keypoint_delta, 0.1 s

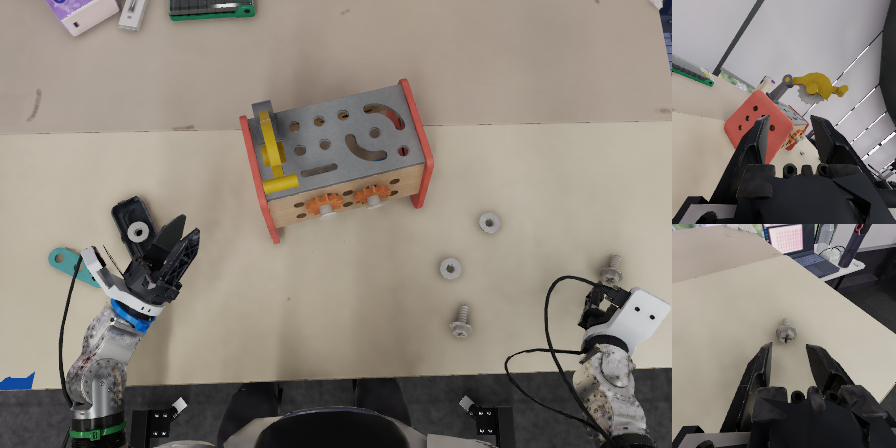R 415 800 109, 43 53 73, 86 0 -50, 38. L -181 667 172, 56 -23 80, 53 -65 -55, 46. Camera 847, 1 97 26, 100 -1 0

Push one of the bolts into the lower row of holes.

R500500500496500502504500498 L479503485506513505488507508
